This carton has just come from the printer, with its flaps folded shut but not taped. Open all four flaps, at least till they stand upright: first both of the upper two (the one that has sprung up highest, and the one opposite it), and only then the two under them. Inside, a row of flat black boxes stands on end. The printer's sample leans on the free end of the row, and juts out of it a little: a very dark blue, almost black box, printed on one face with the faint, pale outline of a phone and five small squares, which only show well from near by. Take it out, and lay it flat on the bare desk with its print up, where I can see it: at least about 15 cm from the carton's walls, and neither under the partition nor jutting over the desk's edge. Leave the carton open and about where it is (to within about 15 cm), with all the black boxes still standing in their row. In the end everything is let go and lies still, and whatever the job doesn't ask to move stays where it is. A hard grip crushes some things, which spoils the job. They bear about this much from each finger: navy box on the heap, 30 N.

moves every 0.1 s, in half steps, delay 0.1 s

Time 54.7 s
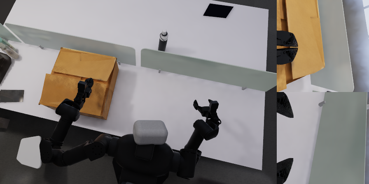C573 R607849345494560580600503505093e569840236 L403828376512550586597514478000e373787241

L539482545498508509500
L551476553498508511500
L535486534497506507500
L537488534499506506500
L546492540500506508500
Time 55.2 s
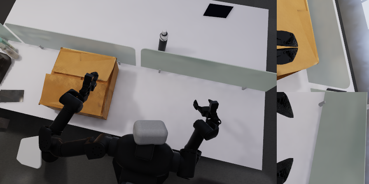C573 R607849345494560580600503505093e569840236 L413823387513553584594520472000e370781258

L560488548502508508500
L539492531501506506500
L541500525503504504500
L555504530507502503500
L569510532507504505500
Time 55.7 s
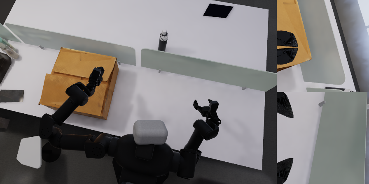C573 R607849345494560580600503505093e569840236 L424821396514551585592526470000e370775272

L546512518
L547520509504500501500
L556524514512498498500
L571536507512500498500
L547530501
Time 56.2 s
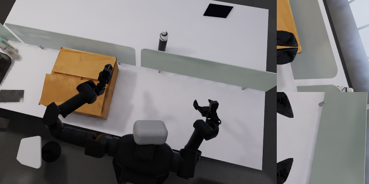C573 R607849345494560580600503505093e569840236 L438824402513543589592529473000e374769286

L546534497508500498500
L553534500515494495500
L565552490513496493500
L547540491507500497500e529522543
L542542486509496496500e533534543
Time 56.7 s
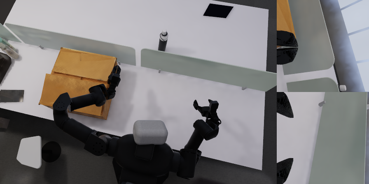C573 R607849345494560580600503505093e569840236 L451831402511532594594528479000e382768301

L548536485519488490500
L562554474517492491500
L547556458515486491500
L532552445516478487500
L527538458508486490500
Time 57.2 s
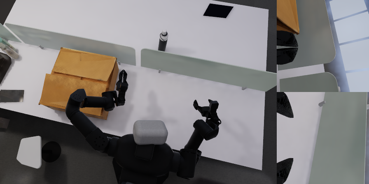C573 R607849345494560580600503505093e569840236 L461839396500514599598522497000e394780312

L505528454503486493500e518554497
L483510444508476488500e477602433
L485518444504478489500
L460510442502474487500e464622377
L445504437499470486500e472610363
